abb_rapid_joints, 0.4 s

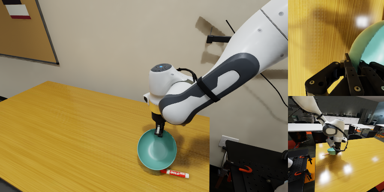R joints 28 17 -34 -128 6 141 -14, 537 -71 106, -3 -10 -100, -7 99 -9, 9. Camera 448 391 612, 29 -79 -53, -94 -34 0
MoveAbsJ [28.1,17.0,-33.9,-127.8,5.6,141.0,-14.4], vmax, fine, tool0;
g_MoveTo 9.5;

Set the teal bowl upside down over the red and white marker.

MoveAbsJ [45.3,6.0,-41.9,-135.7,-31.4,137.2,19.8], vmax, fine, tool0;
g_MoveTo 0.0;
